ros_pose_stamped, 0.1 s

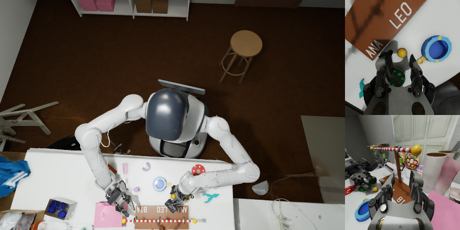R 545 -98 205, 49 85 20, 87 -48 -6, 41. L 417 113 58, 41 -24 -88, -50 -87 0, 41. Camera 328 77 1340, -31 -8 -95, -25 97 0
right_pose: {position: {x: 0.5452, y: -0.0982, z: 0.2050}, orientation: {x: -0.556, y: -0.299, z: -0.658, w: 0.410}}
right_gripper: {position: 0.0409}
left_pose: {position: {x: 0.4171, y: 0.1131, z: 0.0579}, orientation: {x: 0.937, y: -0.250, z: 0.236, w: 0.063}}
left_gripper: {position: 0.0408}

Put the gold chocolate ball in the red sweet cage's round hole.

right_pose: {position: {x: 0.5453, y: -0.0982, z: 0.2052}, orientation: {x: -0.556, y: -0.299, z: -0.659, w: 0.410}}
right_gripper: {position: 0.0414}
left_pose: {position: {x: 0.4188, y: 0.1127, z: 0.0495}, orientation: {x: 0.937, y: -0.250, z: 0.236, w: 0.062}}
left_gripper: {position: 0.0418}
